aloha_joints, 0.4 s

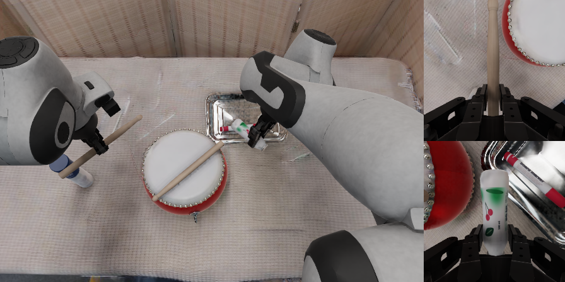R joints 16 28 -9 -107 24 117 -100, 559 -116 109, -28 26 -92, 68 -62 -39, 34. L joints -1 -7 3 -137 1 130 2, 477 272 228, -1 0 -100, -71 -71 0, 16. Camera 224 -11 873, 39 3 -92, 4 -100 -1
[-0.017, -0.121, 0.061, -2.389, 0.011, 2.261, 0.040, 0.19, 0.272, 0.494, -0.162, -1.861, 0.426, 2.044, -1.751, 0.40]

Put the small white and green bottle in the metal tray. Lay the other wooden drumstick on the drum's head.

[-0.073, -0.102, -0.008, -2.393, -0.006, 2.288, -0.074, 0.00, 0.227, 0.693, -0.133, -1.549, 0.322, 1.875, -1.910, 0.00]
